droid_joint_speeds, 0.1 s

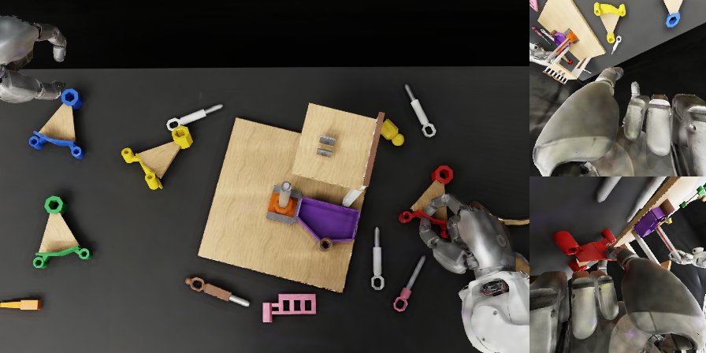R joints 39 -57 8 87 -76 -45 -1, 403 -234 42, 38 59 -71, -84 54 0, 2, tips -42 -89 189, -40 -96 189, -26 -77 96, -8 -80 90, 10 -86 79. L joints 111 -60 -26 73 -80 14 8, 565 331 251, 3 -26 -96, 99 12 0, 30, tips -48 76 194, -46 114 194, -25 79 99, -6 81 93, 14 87 84. Camera 260 33 1030, 20 0 -98, 2 -100 0

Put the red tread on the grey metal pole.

[0.00, 0.00, 0.00, 0.00, 0.00, 0.00, 0.00, 1.00, 0.000, 0.000, 0.000, 0.000, 0.000, 0.000, 0.000, 0.000, 0.000, 0.000, 0.000, 0.000, 0.000, 0.000, 0.000, 0.00, 0.00, 0.00, 0.00, 0.00, 0.00, 0.00, 0.67, 0.000, 0.000, 0.000, 0.000, 0.000, 0.000, 0.000, 0.000, 0.000, 0.000, 0.000, 0.000, 0.000, 0.000, 0.000]
